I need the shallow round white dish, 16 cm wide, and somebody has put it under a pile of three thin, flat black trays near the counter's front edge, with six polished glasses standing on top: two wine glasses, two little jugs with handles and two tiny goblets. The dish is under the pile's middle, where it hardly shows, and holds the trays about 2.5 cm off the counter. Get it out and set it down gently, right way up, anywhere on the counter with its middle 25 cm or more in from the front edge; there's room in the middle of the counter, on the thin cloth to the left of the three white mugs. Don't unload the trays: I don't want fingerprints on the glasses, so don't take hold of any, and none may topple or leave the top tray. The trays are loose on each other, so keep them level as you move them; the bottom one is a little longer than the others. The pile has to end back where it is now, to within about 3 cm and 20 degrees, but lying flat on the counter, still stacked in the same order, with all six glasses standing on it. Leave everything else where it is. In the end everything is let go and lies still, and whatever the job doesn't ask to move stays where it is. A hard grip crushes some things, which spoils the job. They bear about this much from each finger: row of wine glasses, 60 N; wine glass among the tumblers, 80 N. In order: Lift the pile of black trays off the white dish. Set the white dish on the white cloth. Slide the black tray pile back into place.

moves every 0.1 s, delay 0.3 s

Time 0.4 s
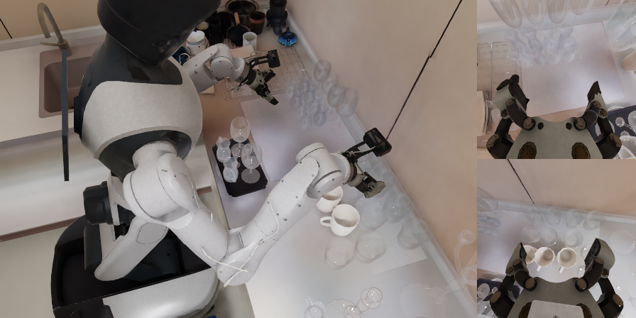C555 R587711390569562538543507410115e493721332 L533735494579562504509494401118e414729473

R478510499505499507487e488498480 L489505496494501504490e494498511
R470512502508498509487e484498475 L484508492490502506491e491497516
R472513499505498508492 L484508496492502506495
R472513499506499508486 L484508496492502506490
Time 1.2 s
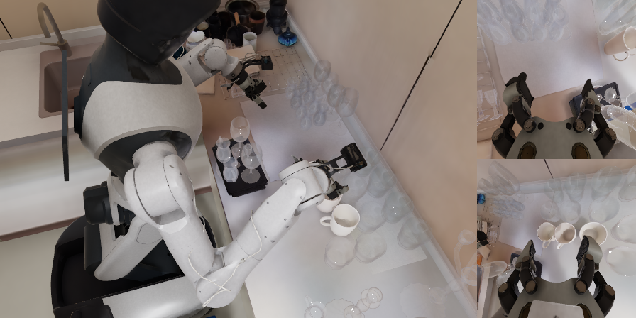C555 R563720393548566557543539419079e480722319 L521741487567572480505468405094e410727478

R472514502507499509492e477498485 L483509495490502508493e489491520
R471514503507498509489e476495482 L483510495490502508490e486489525
R469518499506498509491 L479513492489503509490
R475515500505499507494 L482511494491502507494
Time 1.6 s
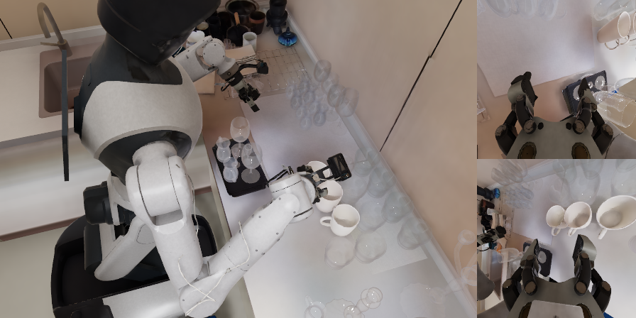C555 R551725394538565566539553425067e471723313 L514744485559574467506455411084e406725484

R474514502506499508492e475497491 L482510494490502507490e488489517
R470515503508498509493e472496490 L477511490487503509490e486486522
R479514500504498506495 L483511496492502507493
R480516501504499506495 L483511494491502507489
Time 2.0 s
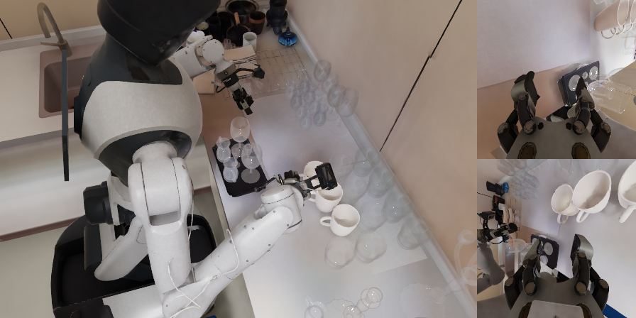C555 R540730394530562572535564431056e461722310 L507747481550573453507442419072e403722490

R475518503507499508495 L478511490487504509491e492489516
R470524503508499510493 L477512491486503510486e490485521
R472527503507499509495e472495498 L478513493489503509491
R478522502505499507500e480495497 L484510494492502507494
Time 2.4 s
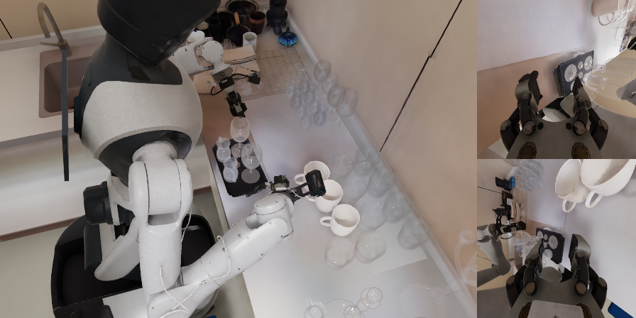C555 R530736395521559578530572438048e452721308 L499751477539569439511431429058e399719495

R478523502504499507495 L486508495493502506492e495489514
R478522502505499507500 L487507495492502505493e495486519
R479521503504499507500 L487508496494502505495
R483518502503499506500 L490506496495501504495
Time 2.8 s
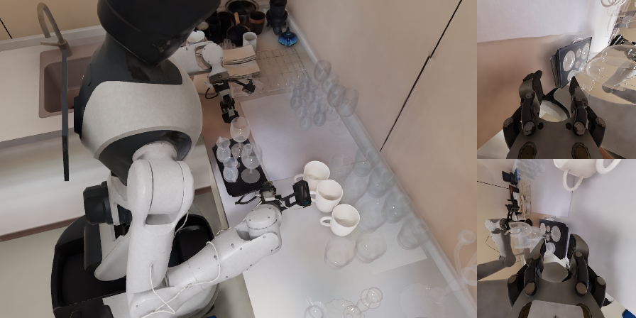C555 R522743396515554583525579444043e444720308 L493755474531564430516424437048e397716500

R487514502503499505500 L492504497496501503495e498488515
R489512501503500504500 L494504498497501503500e498484520
R491509502502500503500 L493505500499501503500
R492508502 L495503499498501502500
